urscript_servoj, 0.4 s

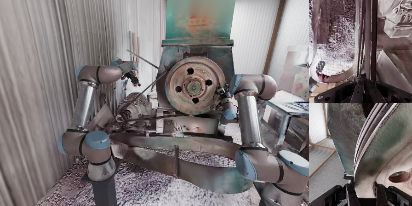R joints 90 -46 99 -267 -86 -8, 693 -296 902, 82 7 57, 3 99 -16, 43. L joints 93 -53 50 -89 -132 93, 753 437 848, 6 -68 -74, 100 1 7, 0. Camera -612 29 1160, 93 18 -33, 19 -98 0
servoj([1.5729, -0.7992, 1.7248, -4.6674, -1.5046, -0.1394]) # right
rq_move(129) # right
servoj([1.6171, -0.9320, 0.8738, -1.5548, -2.3096, 1.6302]) # left
rq_move(255) # left

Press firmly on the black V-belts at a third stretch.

servoj([1.7014, -0.6413, 1.6938, -4.7354, -1.8363, 0.1101]) # right
rq_move(245) # right
rq_move(254) # left
